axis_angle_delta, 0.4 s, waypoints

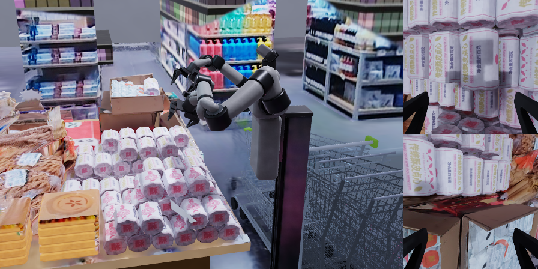R 330 -339 385, 60 29 -75, 76 10 65, 89. L 353 -91 297, 44 -37 -82, -89 -11 -43, 90. Camera 457 1796 928, -10 -93 -34, -99 11 0

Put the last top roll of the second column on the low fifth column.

done
